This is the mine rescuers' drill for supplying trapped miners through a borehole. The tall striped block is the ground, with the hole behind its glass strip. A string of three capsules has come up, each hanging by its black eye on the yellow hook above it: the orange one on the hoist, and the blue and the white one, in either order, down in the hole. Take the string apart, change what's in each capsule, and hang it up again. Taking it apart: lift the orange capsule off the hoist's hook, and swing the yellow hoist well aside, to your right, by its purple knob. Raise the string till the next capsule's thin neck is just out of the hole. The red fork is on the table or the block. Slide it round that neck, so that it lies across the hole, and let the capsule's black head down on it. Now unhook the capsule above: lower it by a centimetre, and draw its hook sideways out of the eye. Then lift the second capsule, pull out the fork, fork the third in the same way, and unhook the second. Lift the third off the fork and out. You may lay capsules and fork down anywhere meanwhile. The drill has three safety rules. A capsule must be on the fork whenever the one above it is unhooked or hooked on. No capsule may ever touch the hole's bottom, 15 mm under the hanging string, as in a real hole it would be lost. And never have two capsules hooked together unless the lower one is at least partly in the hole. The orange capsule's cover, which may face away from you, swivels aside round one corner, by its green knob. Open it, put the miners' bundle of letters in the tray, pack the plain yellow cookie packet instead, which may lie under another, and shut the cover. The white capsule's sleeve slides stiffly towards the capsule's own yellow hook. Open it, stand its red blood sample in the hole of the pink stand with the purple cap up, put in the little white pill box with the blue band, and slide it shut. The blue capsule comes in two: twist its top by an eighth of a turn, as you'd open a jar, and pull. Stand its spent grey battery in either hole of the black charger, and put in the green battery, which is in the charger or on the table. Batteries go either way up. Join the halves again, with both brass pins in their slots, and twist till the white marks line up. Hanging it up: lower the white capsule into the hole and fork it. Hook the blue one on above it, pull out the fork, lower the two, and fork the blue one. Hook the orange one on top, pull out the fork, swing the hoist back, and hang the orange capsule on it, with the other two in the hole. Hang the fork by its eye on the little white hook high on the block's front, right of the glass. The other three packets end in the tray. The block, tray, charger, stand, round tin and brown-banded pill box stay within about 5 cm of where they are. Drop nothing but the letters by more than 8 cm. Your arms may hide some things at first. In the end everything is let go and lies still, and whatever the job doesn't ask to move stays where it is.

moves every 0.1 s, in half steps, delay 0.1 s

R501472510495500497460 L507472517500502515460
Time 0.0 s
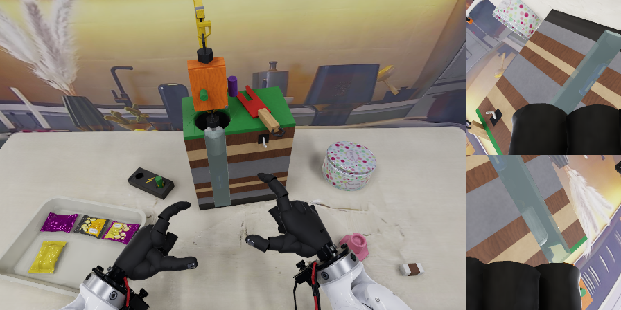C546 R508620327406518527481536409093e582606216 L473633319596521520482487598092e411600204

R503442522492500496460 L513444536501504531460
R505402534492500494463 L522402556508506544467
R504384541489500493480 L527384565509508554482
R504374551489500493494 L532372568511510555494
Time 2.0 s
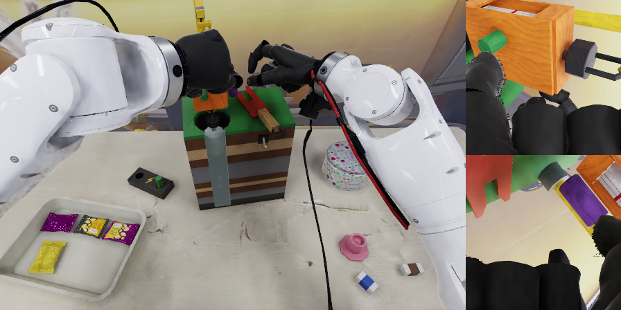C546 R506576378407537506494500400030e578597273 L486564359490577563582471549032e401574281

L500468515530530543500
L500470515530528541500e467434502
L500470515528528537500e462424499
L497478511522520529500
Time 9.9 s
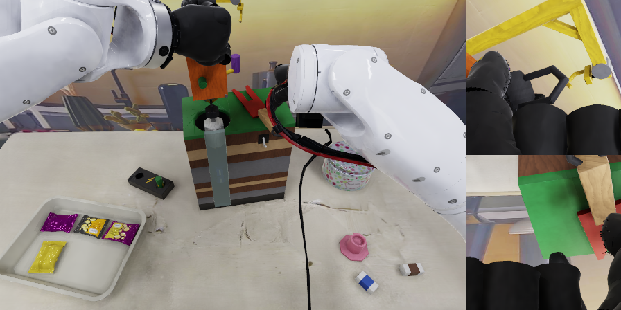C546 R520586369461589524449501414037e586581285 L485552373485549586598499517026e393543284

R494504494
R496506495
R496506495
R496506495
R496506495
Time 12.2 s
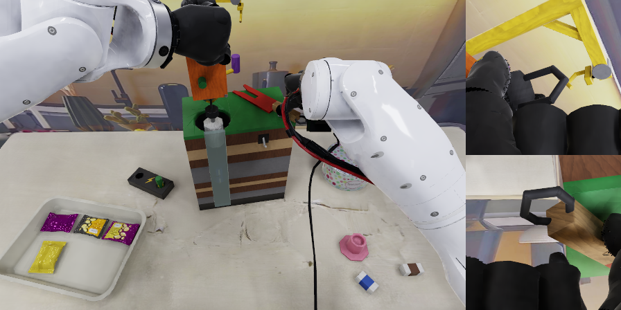C546 R527595376461589523450500413038e581591279 L485552373485549586598499518026e393543284

hold
hold
R501500502500506500480
R503500503500510500480
R501500504500512500493
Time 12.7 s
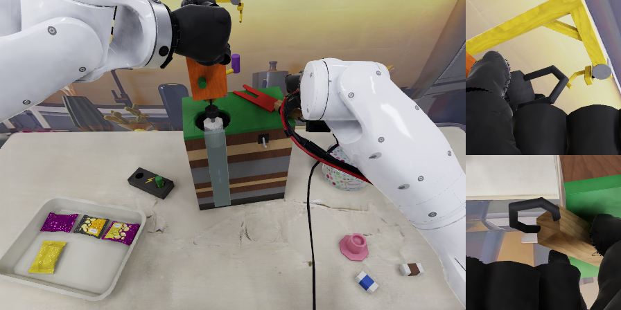C546 R527595376461589524448500415024e580591279 L485552373485549586598499518026e393543284

R502498506500514500500
R502500506500512500500
R502500506500510500500e471512503
R501500502497506499500e475512500
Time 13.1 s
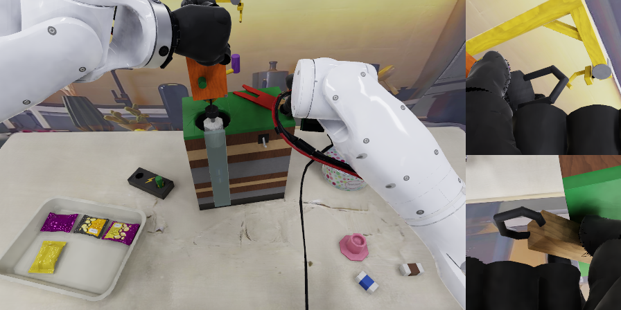C546 R528595377464589528440501420019e578591281 L485552373485549586598499518026e393543284

hold
hold
hold
hold
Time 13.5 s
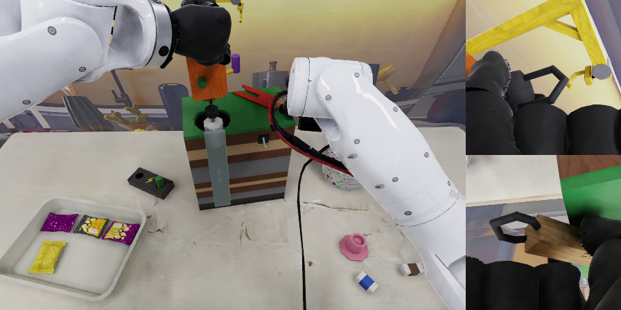C546 R528596377464589527439500421019e576592281 L485552373485549586598499518026e393543284

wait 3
R500500500500500500482
R500500500500500500482
R500500500500500500489
R500500500500500500489
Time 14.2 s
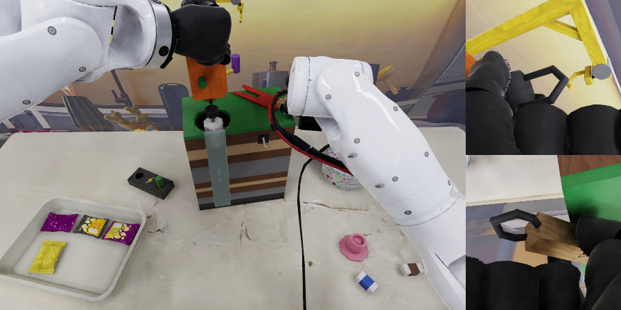C546 R528595377464589527439500421016e576592281 L485552373485549586598499518026e393543284

R500500500500500500489
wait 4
R494482489497492497490
R489464478494486494490
R487462473491466492490
R482472470489448491490
R501492497497444499490
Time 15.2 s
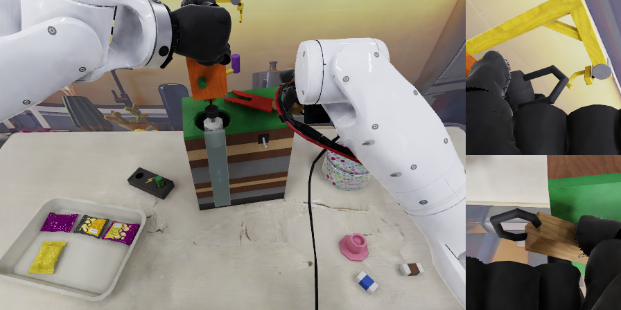C546 R524591372465593514456496410015e578589283 L485552373485549586598499518026e393543284

R512506524505440509490
R525526534504446511490
R527530538504450511490
R522524531503462510490
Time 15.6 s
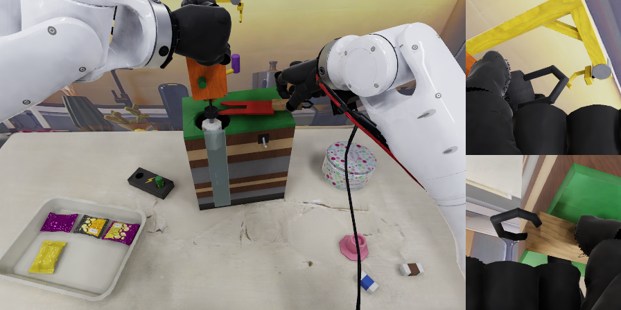C546 R525592376458591498499498400015e584588280 L485552373485549586598499518026e393543284

R520516523502476508490
R508506512501488504490
R506502506
hold
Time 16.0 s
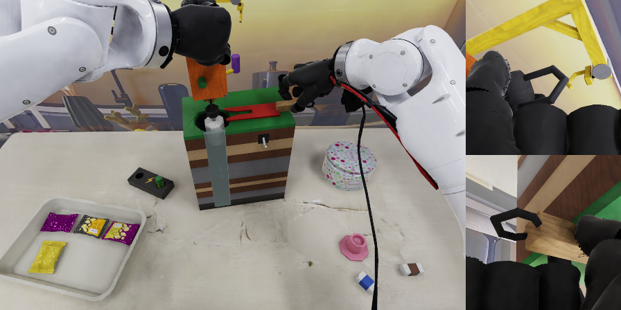C546 R527595379455589492515499401015e585586281 L485552373485549586598499518026e393543284

hold
hold
hold
hold
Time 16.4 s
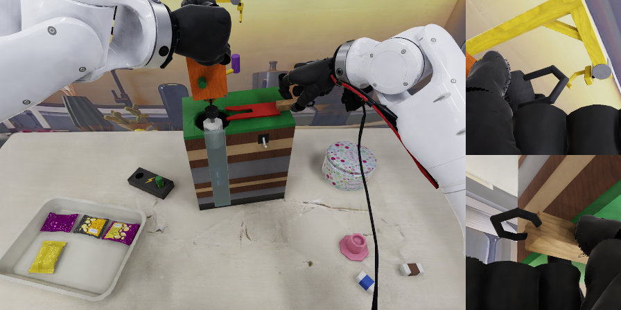C546 R527595379455589493515500401015e585586281 L485552373485549586598499518026e393543284

hold
hold
hold
hold
